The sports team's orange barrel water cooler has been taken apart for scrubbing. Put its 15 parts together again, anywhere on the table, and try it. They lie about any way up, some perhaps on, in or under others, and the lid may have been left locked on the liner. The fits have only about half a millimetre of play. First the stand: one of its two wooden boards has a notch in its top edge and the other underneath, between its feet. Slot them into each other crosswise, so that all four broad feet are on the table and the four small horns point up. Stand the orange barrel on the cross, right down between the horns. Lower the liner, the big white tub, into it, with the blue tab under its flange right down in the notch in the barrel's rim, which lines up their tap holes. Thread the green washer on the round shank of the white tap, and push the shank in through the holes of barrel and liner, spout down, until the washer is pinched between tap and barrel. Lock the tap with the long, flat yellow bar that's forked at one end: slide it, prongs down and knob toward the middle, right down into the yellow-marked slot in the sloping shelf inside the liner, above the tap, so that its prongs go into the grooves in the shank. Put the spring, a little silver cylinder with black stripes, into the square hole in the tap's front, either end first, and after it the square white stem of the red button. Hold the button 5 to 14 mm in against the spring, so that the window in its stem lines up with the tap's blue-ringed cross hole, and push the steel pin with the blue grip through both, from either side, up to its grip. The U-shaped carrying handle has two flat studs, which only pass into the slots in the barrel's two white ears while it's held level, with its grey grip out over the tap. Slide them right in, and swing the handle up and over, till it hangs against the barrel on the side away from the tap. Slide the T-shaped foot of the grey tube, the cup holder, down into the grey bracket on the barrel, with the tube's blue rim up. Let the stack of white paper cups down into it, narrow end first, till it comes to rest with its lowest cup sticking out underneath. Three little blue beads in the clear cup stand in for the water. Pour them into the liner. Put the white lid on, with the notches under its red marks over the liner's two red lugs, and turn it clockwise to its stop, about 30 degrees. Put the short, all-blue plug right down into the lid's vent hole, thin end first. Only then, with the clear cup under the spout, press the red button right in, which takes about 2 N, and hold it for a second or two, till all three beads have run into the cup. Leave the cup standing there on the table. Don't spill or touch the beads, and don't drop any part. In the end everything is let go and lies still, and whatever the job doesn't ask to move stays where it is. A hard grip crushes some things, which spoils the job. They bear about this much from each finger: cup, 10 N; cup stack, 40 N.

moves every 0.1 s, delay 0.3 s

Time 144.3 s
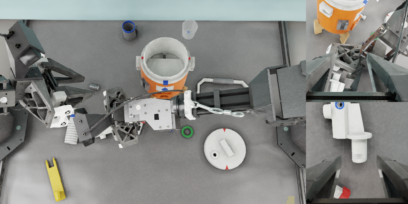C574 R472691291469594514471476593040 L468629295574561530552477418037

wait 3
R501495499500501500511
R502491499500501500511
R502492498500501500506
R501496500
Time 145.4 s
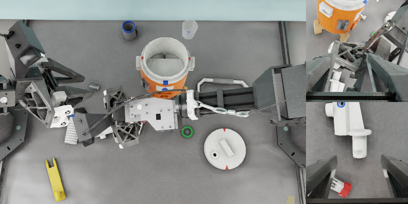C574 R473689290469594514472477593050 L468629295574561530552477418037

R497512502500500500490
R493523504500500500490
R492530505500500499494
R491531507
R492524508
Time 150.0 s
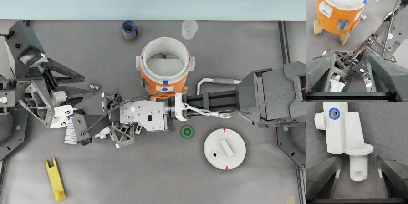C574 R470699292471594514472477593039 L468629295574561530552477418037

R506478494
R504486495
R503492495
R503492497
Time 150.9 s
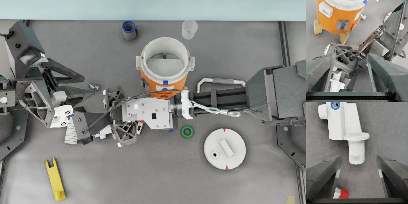C574 R472692291470594515472477593039 L468629295574561530552477418037

hold
hold
hold
hold
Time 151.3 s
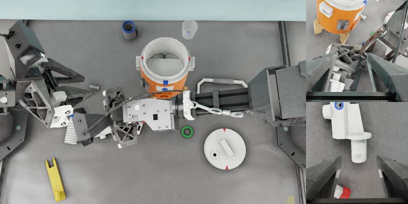C574 R472691291470594515472477593040 L468629295574561530552477418037

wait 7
R503490499500501500511
R507481496500500500511
R504488497500500500506
R500501498
R500508498
R500507499
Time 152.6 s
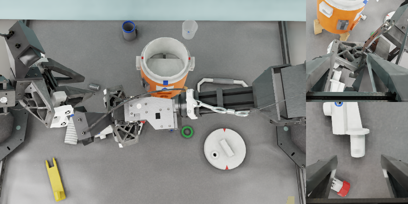C574 R473687291469594515472476593050 L468629295574561530552477418037

R501508499
R501508499
R501507499
R501507499
R501506499
R501504499
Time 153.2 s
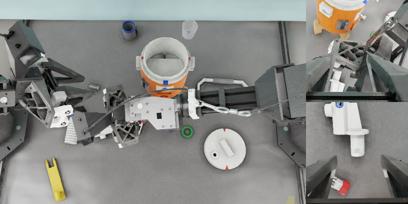C574 R473687290469594515472476593050 L468629295574561530552477418037

hold
hold
hold
hold
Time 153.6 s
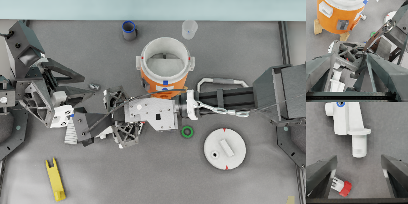C574 R473689290470594515472477593050 L468629295574561530552477418037

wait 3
R496511502500500500490
R492522504500501501490
R490524505500501501494
R489520506
R491512507
R491505507
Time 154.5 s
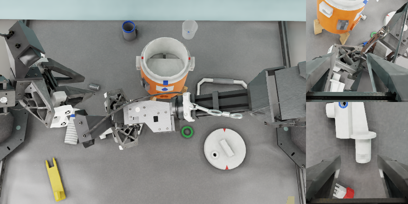C574 R472696290471595514472477593041 L468629295574561530552477418037

R493500507
R494497507
R495495507
R495495506
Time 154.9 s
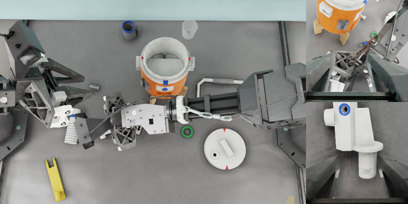C574 R471701290471595514472477593041 L468629295574561530552477418037

R495495507
R495495507
R496495504
R498497502
R499498500
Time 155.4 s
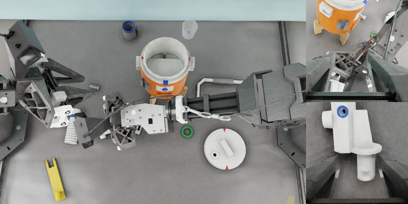C574 R470700291470594514472477593041 L468629295574561530552477418037

hold
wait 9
R500500500500500500460
R500500500500500500460
R500499500500500500475
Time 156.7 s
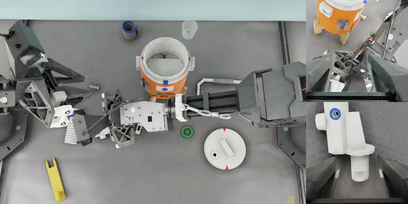C574 R470700292470594515473477593041 L468629295574561530552477418037

R500500500500500500483
R500500500500500500483
R500500500500500500483
hold
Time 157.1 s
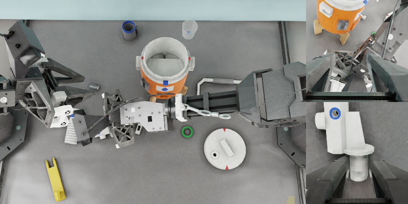C574 R470700292470594515473477593020 L468629295574561530552477418037

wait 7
R500500500500500500523
R500500500500500500523
R500500500500500500517
hold
hold
hold
hold
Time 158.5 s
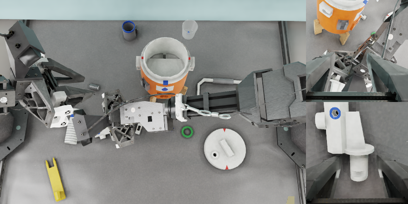C574 R470700292470594515473477593039 L468629295574561530552477418037

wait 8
R500500500500500500461
R500500500500500500461
R500500499500499500476
R500500500500500500483
R499499500500499500483
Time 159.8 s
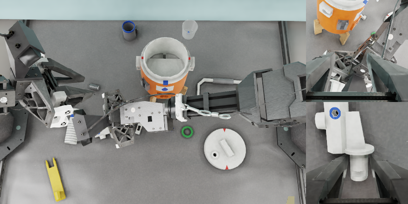C574 R470700292470594515473477593019 L468629295574561530552477418037

R499500500500499500483
hold
hold
hold
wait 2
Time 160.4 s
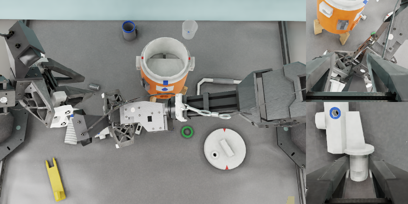C574 R470699292470594515473477593019 L468629295574561530552477418037

hold
R503485500502499501490 L500500500500500500512
R505471500504497502490 L500500500500500500512
R511458497509491505490 L500499501500500499507
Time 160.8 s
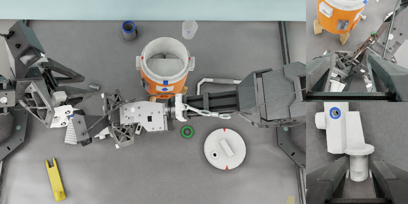C574 R469699292470594514472477593019 L468629295574561530552477418037

R516453493514487507490
R518453490516484509490
R518455488517483509490
R519456490516484509490
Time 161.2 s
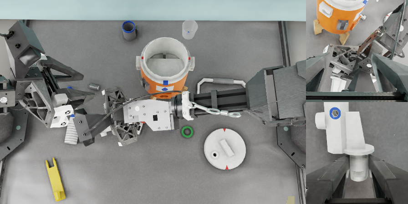C574 R473688292463590522465465587019 L468629295574561529552477418049

R520459492516485508490
R521459492516485508490 L506506488495497499500
R521460493516484508490 L514511475490494498500
R521460491516484508490 L520516461486493498500
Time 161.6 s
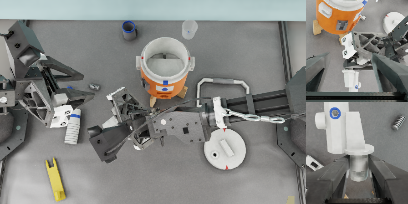C574 R479673289449581530454445569019 L468629295574560530553475419049

R521461492516484508490 L523516455484493498500
R521462492517484508490 L524514456484492497500
R521464492517485508490 L524514457484492497500
R519468492515486507490 L524513468488494497500
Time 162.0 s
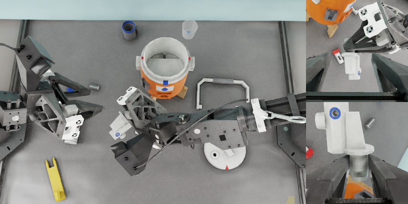C574 R485658287435568534449428547019 L474636284572564526561459432049

R518471492514486506490 L523514478492497498500
R512483495509491504490 L516507489496499498500
R506496496504496501490 L508500494
R503505497 L504496497
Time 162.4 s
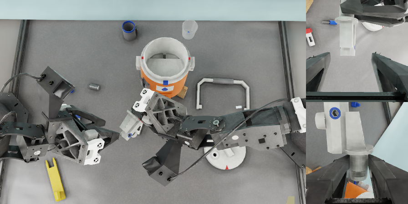C574 R491646286425556534450418527019 L481642274572566522565449443049

R503506497 L503495498
R503506498 L502495498
R503506497 L502494498
R502506498 L502496498
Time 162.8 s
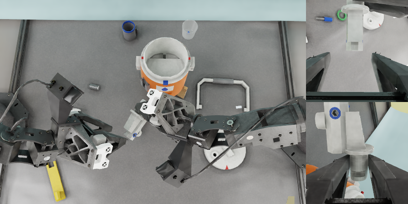C574 R492643285423554533451416522019 L482643273572566522564448444049

R501502499 L501498499
hold
hold
hold
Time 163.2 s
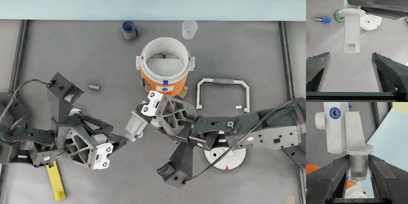C574 R492645285423555533450416522019 L483642273573565521564447444049

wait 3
L508507502501501501492
L517515505501501502492
L520517507501501501495
L518515508
L513510506
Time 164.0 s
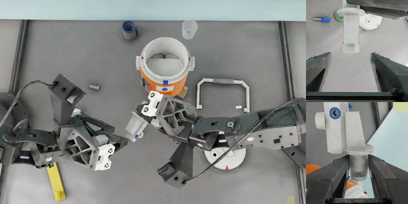C574 R492645285423555533450416522019 L485644272572566521564449443042

L509506504
L505502503
L503500502
L502498502
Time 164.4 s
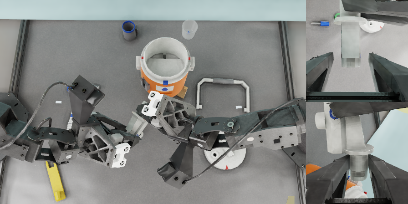C574 R492645285423555533450416522019 L490649274572566521564450442041

L501499503
L501499502
L501499502
hold
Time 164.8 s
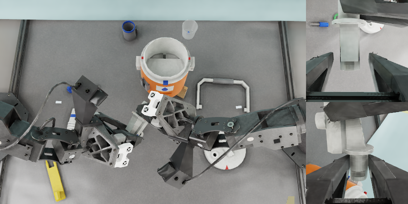C574 R492645285423555533450416522019 L491649274572566521564449442041

hold
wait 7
L499500500500500500460
L500500499500500500460
L500500500500500500474
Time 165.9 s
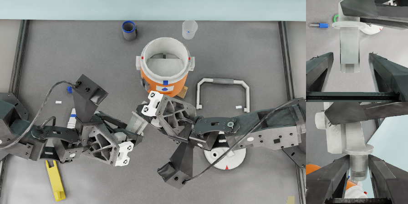C574 R492645285423555533450416522019 L491649275572566521564449442034

L500500500500500500478
L500500500500500500478
L500499500500500500478
hold
